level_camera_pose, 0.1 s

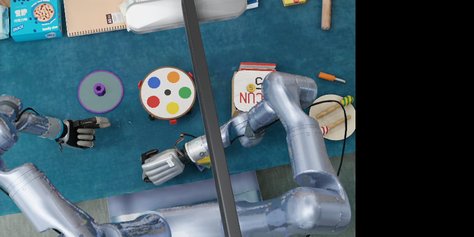R -70 1160 205, -23 94 24, -74 0 -68, 55, tips -12 94 129, -22 136 148, -30 85 92, -45 83 82, -60 78 70. L -205 1105 318, 92 0 39, -1 100 2, 25, tips -3 94 113, 16 115 143, 19 66 66, 34 65 59, 50 71 53. Camera 1221, 0 96 29, 100 0 0
R482790301477594524426500432055t500500500i500500500m500500500r500500500l500500500 L449776329592500539499600502025t500500500i500500500m500500500r500500500l500500500

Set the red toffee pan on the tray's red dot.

R481782306477594524423498436041 L449776329592500539499600502031t500500499
